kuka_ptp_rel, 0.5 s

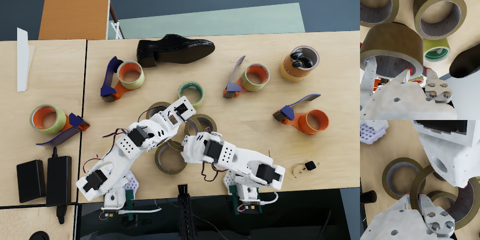R joints -70 -26 6 83 -71, 89 -10 121, 16 34 -93, 98 -15 12, 9. L joints 48 -21 2 70 83, 159 15 149, 40 -47 -79, 84 53 11, 21. Camera 6 14 696, 26 -3 -96, -5 -100 2

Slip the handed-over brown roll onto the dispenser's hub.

R: PTP_REL {A1 0.24, A2 -0.16, A3 -0.01, A4 -0.09, A5 0.17}
R: GRIP(0.0)
L: PTP_REL {A1 0.22, A2 -1.52, A3 7.09, A4 -5.52, A5 0.44}
L: GRIP(22.2)
